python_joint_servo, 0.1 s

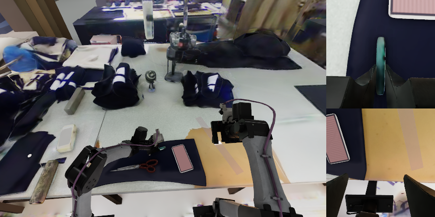R joints -11 76 89 -73 -5 -8, 271 -352 258, 50 0 -86, -2 -100 0, 87. L joints -35 118 70 5 33 27, 360 -37 31, 19 -80 -57, -97 -23 1, 12. Camera -48 -41 853, 68 -5 -73, -8 -100 -1
right.servo_j([-0.189, 1.332, 1.546, -1.267, -0.089, -0.148])
right.gripper.move(0.087)
left.servo_j([-0.606, 2.063, 1.213, 0.096, 0.584, 0.472])
left.gripper.move(0.012)

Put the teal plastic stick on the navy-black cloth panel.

left.servo_j([-0.603, 2.061, 1.215, 0.094, 0.581, 0.480])
left.gripper.move(0.040)
